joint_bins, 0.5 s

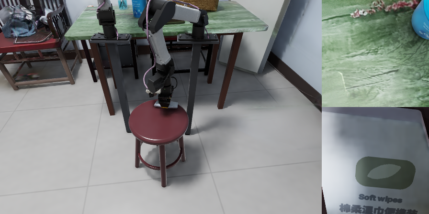R joints 140 161 53 16 0 59, -187 -76 -275, 2 -2 -100, 99 -15 3, 48. L joints 12 77 97 -82 7 11, 280 268 314, 47 -2 -88, -2 -100 1, 94. Camera -982 -116 427, 73 7 -68, 7 -100 -2

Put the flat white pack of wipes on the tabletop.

77 39 70 96 128 69 90 128 128 128 128 128 128 255
